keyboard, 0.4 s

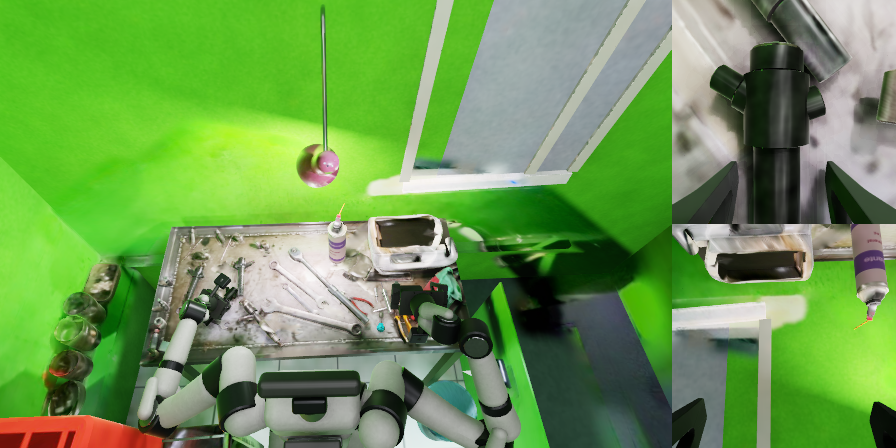R 203 920 430, -2 60 80, -100 -3 0, 89. L -401 1320 546, 24 89 37, 84 0 -54, 48. Camera 1337, 0 83 56, 100 0 0

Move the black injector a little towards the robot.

L> x2
